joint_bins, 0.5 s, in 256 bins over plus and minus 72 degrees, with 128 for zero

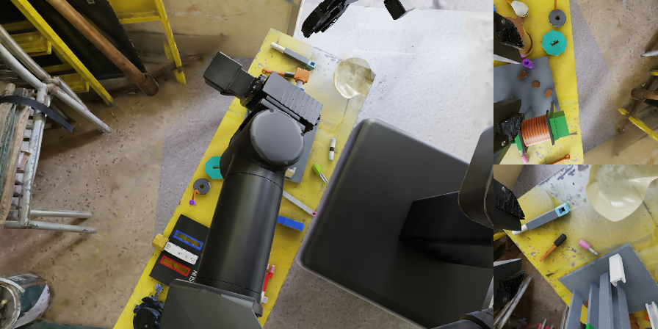R joints -45 -81 70 -115 36 -21 31, 381 -241 140, 29 43 -86, 36 78 51, 36. L joints -95 40 -108 -117 151 11 67, 402 63 204, 24 -6 -97, -10 -99 4, 46. Camera 314 268 913, 9 -18 -98, -90 -44 0

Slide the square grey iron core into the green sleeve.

125 140 129 132 143 129 142 109 121 151 124 116 118 153 117 143
